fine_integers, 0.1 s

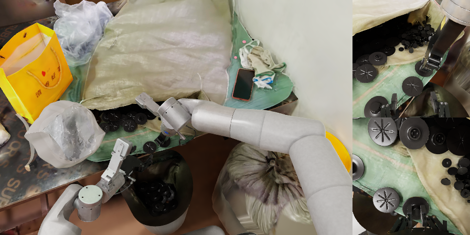R 503 -52 34, 21 12 -97, 45 -89 -1, 15. L 461 40 54, 60 -63 -50, -72 -69 1, 62. Camera 116 19 876, 48 -15 -87, -29 -96 0
50307,-5190,3395,-29712,-7090,-3549,1514,46116,4050,5386,22314,-9409,12794,6198

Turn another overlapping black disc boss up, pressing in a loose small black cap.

50510,-5195,3189,-29738,-7092,-3609,0,46126,4061,5385,22306,-9407,12778,6244
